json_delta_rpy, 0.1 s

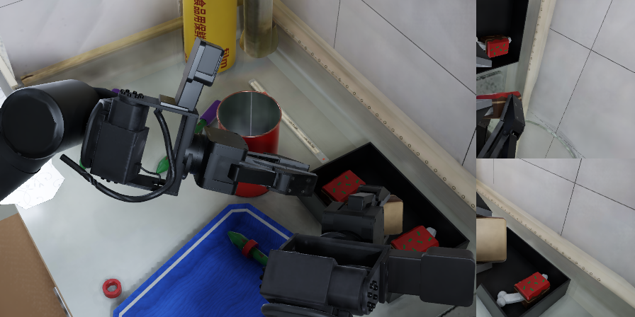R 475 -93 174, 75 41 -52, -29 -51 -81, 42. L 422 -13 196, 79 -53 -31, -31 -78 54, 31. Camera 90 -409 829, 35 55 -76, 85 -53 0

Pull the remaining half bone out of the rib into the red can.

{"right": {"grip": 0.00}, "left": {"position": {"x": -2.7, "y": -9.7, "z": -2.9}, "rotation": {"roll": -0.1, "pitch": 0.4, "yaw": 0.1}, "grip": 0.31}}
